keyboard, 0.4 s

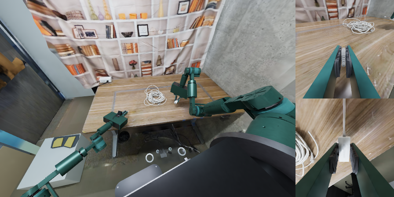R 273 635 615, 0 100 1, 79 1 -61, 21. L -184 657 488, 41 37 83, 90 -1 -44, 9. Base. Head -24 45. Camera 726, 0 71 71, 100 0 0

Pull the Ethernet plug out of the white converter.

R> d101 f1 w20 e1 x21 L> a19 f16 w5 i1 q1 x9
